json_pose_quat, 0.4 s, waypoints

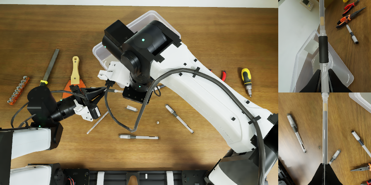R 240 -9 217, 3 4 -100, 95 -31 1, 3. L 274 110 142, 52 -84 -15, -62 -25 -74, 9. Camera 39 -1 747, 36 -1 -93, 1 -100 1
{"right": {"position": [0.240, -0.009, 0.217], "rotation": [0.009, -0.810, -0.586, -0.022], "gripper": 0.003}, "left": {"position": [0.274, 0.110, 0.142], "rotation": [0.055, 0.451, -0.608, 0.651], "gripper": 0.009}}

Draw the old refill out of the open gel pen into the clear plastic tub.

{"right": {"position": [0.235, -0.022, 0.226], "rotation": [0.010, -0.810, -0.586, -0.025], "gripper": 0.000}, "left": {"rotation": [0.058, 0.453, -0.608, 0.650], "gripper": 0.000}}
